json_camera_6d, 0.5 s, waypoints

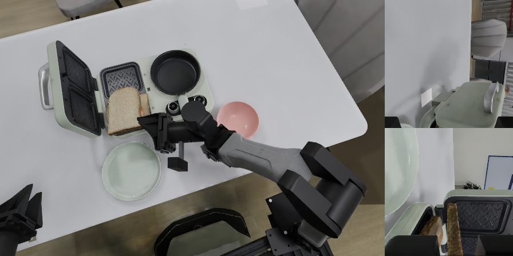R -142 -22 659, -97 8 23, -24 -27 -93, 7. L -357 147 530, -29 -64 71, -13 -71 -69, 32. Camera 744, -1 -32 -95
{"right": {"position": [-0.142, -0.022, 0.659], "rotation": [0.007, 0.959, -0.284, -0.244, -0.273, -0.931], "gripper": 0.007}, "left": {"position": [-0.357, 0.147, 0.530], "rotation": [-0.949, 0.291, -0.125, -0.127, -0.710, -0.693], "gripper": 0.032}}

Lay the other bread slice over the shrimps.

{"right": {"position": [-0.144, -0.019, 0.675], "rotation": [-0.011, 0.949, -0.316, -0.262, -0.307, -0.915], "gripper": 0.000}, "left": {"position": [-0.356, 0.147, 0.531], "rotation": [-0.950, 0.288, -0.125, -0.126, -0.713, -0.690], "gripper": 0.032}}
